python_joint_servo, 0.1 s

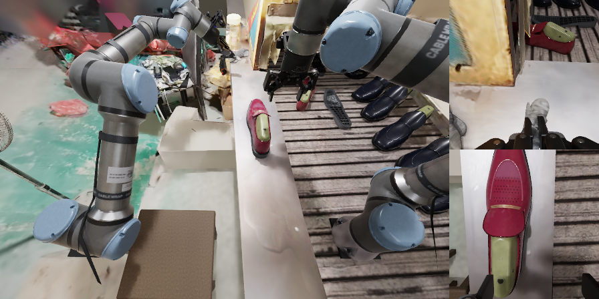R joints -34 -83 -93 -94 90 54, 358 -185 617, 0 0 -100, 4 -100 0, 88. L joints -102 -140 -44 -67 47 64, 790 -20 531, 9 -71 -70, -99 -11 0, 10. Camera -117 2 1024, 56 1 -83, 2 -100 0
right.servo_j([-0.591, -1.449, -1.632, -1.633, 1.572, 0.934])
right.gripper.move(0.088)
left.servo_j([-1.780, -2.451, -0.760, -1.178, 0.825, 1.110])
left.gripper.move(0.010)

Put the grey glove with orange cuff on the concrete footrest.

left.servo_j([-1.654, -2.275, -1.079, -1.138, 0.797, 1.252])
left.gripper.move(0.000)
